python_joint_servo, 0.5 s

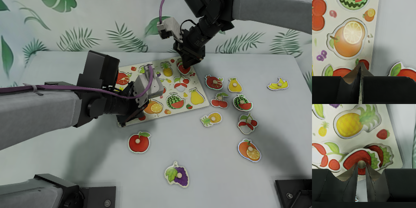R joints 32 137 115 -51 -22 -45, 412 -8 34, 4 46 -89, 99 -16 -4, 11. L joints -21 81 29 -5 34 40, 232 142 25, 22 -68 -70, -95 -33 2, 0. Camera 12 114 512, 46 -3 -89, -3 -100 2
right.servo_j([0.560, 2.384, 2.002, -0.882, -0.381, -0.781])
right.gripper.move(0.011)
left.servo_j([-0.360, 1.410, 0.507, -0.096, 0.596, 0.690])
left.gripper.move(0.000)

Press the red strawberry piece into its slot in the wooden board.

right.servo_j([0.543, 2.395, 2.038, -0.887, -0.435, -0.859])
right.gripper.move(0.000)
left.servo_j([-0.362, 1.416, 0.500, -0.101, 0.566, 0.677])
